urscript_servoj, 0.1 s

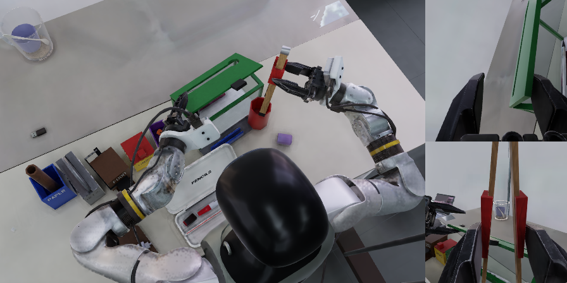R joints 16 -58 -25 -14 69 -3 46, 274 -214 247, 73 67 13, 68 -74 0, 34. L joints -64 49 -64 -32 -19 39 12, 332 -38 190, 72 -67 -18, -48 -29 -83, 37. Camera -51 124 968, 34 -19 -92, -49 -87 0
servoj([0.2741, -1.0125, -0.4373, -0.2358, 1.1999, -0.0492, 0.8067]) # right
rq_move(149) # right
servoj([-1.1104, 0.8566, -1.1239, -0.5609, -0.3286, 0.6812, 0.2027]) # left
rq_move(139) # left

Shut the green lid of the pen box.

rq_move(160) # right
servoj([-1.1344, 0.8607, -1.2929, -0.6116, -0.1450, 0.7570, 0.2479]) # left
rq_move(141) # left
